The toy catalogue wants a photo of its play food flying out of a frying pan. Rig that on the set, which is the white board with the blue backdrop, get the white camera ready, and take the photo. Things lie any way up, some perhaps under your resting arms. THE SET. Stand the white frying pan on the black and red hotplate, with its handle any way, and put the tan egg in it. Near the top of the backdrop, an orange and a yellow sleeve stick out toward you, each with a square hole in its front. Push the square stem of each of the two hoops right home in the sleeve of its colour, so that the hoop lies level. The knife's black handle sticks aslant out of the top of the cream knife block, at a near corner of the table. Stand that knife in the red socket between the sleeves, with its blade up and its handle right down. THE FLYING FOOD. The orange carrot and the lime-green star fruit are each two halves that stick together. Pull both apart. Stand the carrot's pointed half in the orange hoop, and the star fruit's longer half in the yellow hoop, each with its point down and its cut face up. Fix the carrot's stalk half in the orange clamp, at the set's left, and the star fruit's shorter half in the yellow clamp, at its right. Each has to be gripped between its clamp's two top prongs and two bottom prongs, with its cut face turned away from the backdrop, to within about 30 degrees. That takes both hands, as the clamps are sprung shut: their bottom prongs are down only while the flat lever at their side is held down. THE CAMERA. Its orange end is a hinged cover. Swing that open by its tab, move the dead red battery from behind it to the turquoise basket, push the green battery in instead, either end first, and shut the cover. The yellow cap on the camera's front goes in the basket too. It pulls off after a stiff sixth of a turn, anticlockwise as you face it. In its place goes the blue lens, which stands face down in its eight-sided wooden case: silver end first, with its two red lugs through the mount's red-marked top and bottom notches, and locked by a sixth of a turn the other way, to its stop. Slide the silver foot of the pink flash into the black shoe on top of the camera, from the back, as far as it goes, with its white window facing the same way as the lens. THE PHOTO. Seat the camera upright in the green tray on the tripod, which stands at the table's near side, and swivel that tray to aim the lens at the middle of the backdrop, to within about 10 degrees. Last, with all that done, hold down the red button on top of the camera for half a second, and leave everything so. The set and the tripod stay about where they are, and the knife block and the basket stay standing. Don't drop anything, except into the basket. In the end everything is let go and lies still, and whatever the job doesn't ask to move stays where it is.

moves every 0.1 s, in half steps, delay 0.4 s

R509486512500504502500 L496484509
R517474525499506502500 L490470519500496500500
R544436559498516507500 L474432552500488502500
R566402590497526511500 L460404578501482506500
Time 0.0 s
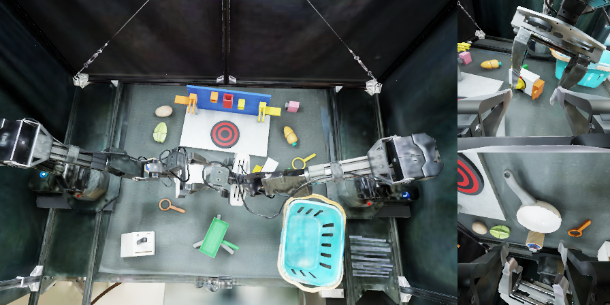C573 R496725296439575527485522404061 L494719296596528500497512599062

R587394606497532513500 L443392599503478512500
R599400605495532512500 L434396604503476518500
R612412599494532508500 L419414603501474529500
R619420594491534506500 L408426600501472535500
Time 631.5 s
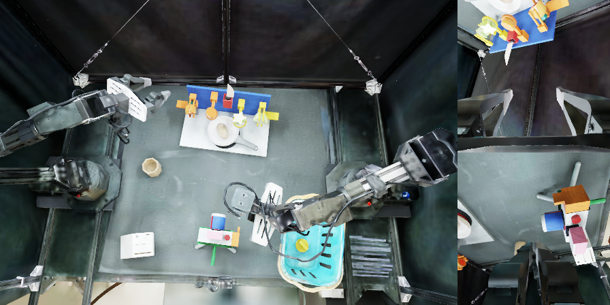C573 R519703272452586518460498408000 L458677350559557558576487436061

R585480648504546507500
R580482636503544505500
R576484627503540503500
R565488611500534502500
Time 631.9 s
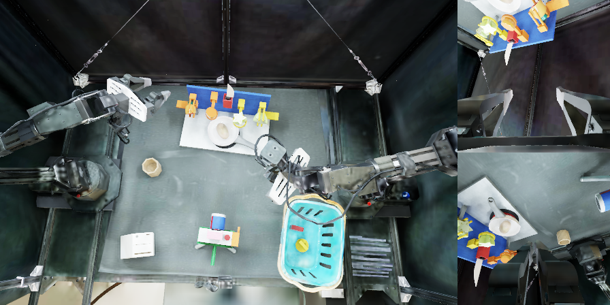C573 R533697298454583531437494423000 L458677350559557558576487436061

R558490599499532502500
R548494583499526502500
R541494572500524502500
R531496558500518502500
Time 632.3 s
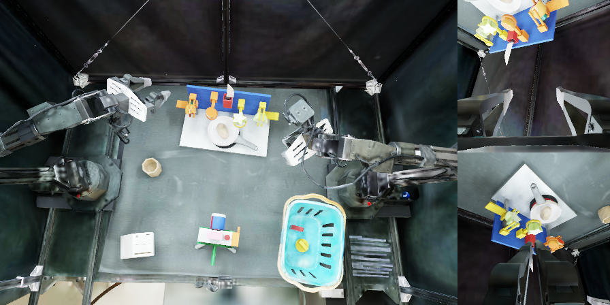C573 R547692320459580544420492440000 L458677350559557558576487436061

R525496549500514500500
R517500535498510500500
R511498526500508500500
R502498516
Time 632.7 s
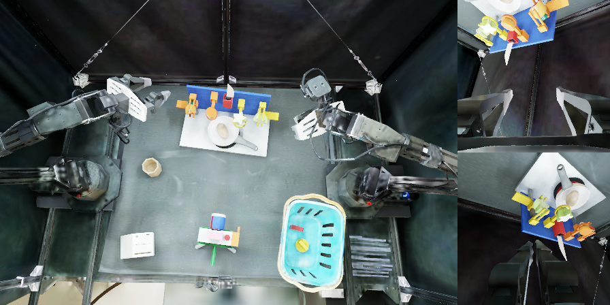C573 R555690333464579549413490452000 L458677350559557558576487436061

R499500511
R498500509
R498500509
R498500509
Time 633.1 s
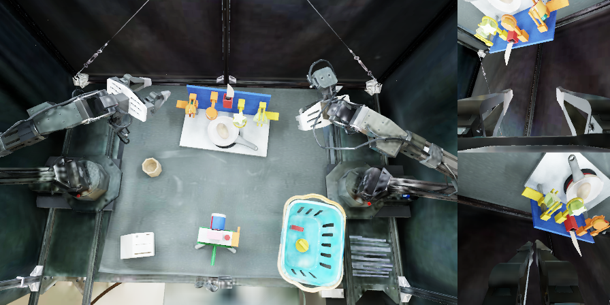C573 R557690337466579551411490457000 L458677350559557558576487436061

R498500509
R498500509
R498500509
R498498509
R498500509
R498500509
R498500509
R498500509
R498500509
R498500509
R498500509
R498500509
R498500509
R498500509
R498500509
R498500509
R498500509
R498500509
R498500509
R498500509
R498498509500502500540
R498500509500502498540
R498500509500500500540
R498500509500500500531
R498500509500502498518
R500500506500502498507
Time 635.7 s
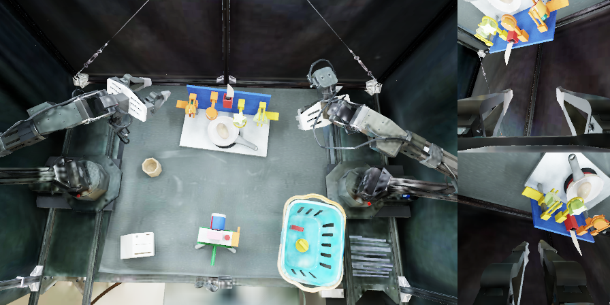C573 R557690337466579551411489457030 L458677350559557558576487436061

R498500507
R498500509
R498500507
R498500507
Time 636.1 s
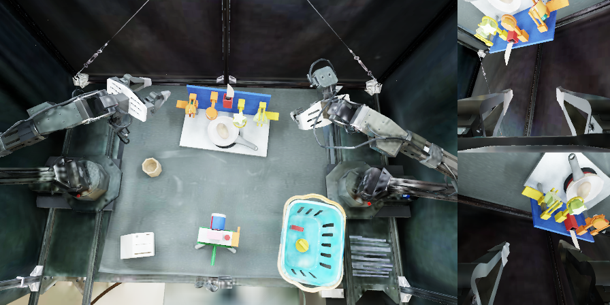C573 R557690337466579551411490456060 L458677350559557558576487436061

R498500507
R498500507
R498500507
R498500507
R498500507
R498500507
R498500507
R498500507
R497500505
R499500504
R499500504
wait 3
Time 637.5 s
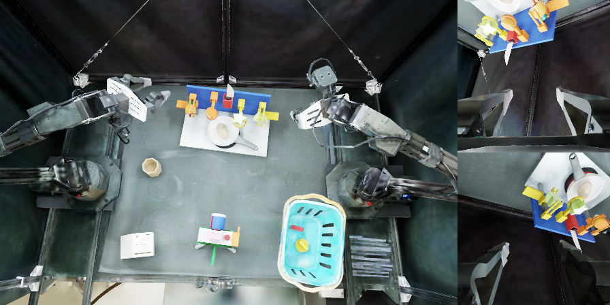C573 R557690338466579551410490457061 L458677350559557558576487436061

hold
hold
hold
hold
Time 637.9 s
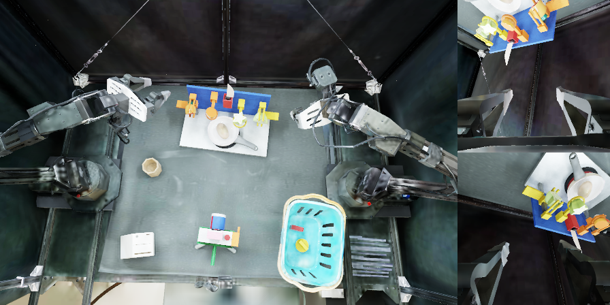C573 R557690338467579551410490457061 L458677350559557558576487436061

hold
hold
hold
hold
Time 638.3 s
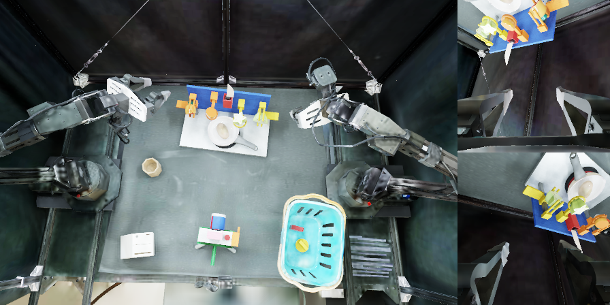C573 R557690338467580551410490457061 L458677350559557558576487436061

hold
hold
hold
hold
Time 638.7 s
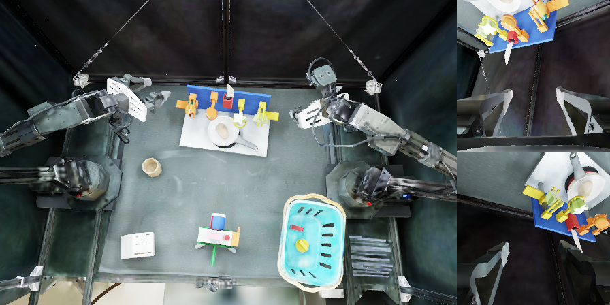C573 R557690338467579551410490457061 L458677350559557558576487436061

done
